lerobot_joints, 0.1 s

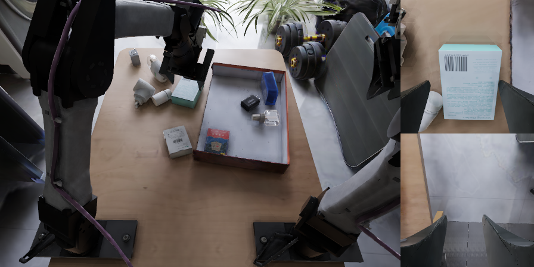R joints -36 89 83 -64 -14 -34, 273 -402 171, 40 0 -92, 0 -100 0, 44. L joints -24 123 95 -37 -3 -6, 439 36 43, 41 -13 -90, -30 -95 0, 86. Camera -107 -14 547, 58 1 -82, 1 -100 0
{"right_j1.pos": -36.1, "right_j2.pos": 89.5, "right_j3.pos": 82.5, "right_j4.pos": -63.5, "right_j5.pos": -14.1, "right_j6.pos": -33.8, "right_grip.pos": 51, "left_j1.pos": -24.5, "left_j2.pos": 122.9, "left_j3.pos": 94.9, "left_j4.pos": -36.6, "left_j5.pos": -3.1, "left_j6.pos": -6.5, "left_grip.pos": 99}

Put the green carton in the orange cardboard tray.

{"right_j1.pos": -36.1, "right_j2.pos": 89.5, "right_j3.pos": 82.5, "right_j4.pos": -63.5, "right_j5.pos": -14.1, "right_j6.pos": -33.8, "right_grip.pos": 52, "left_j1.pos": -24.6, "left_j2.pos": 126.6, "left_j3.pos": 93.7, "left_j4.pos": -35.4, "left_j5.pos": -2.8, "left_j6.pos": -6.2, "left_grip.pos": 95}
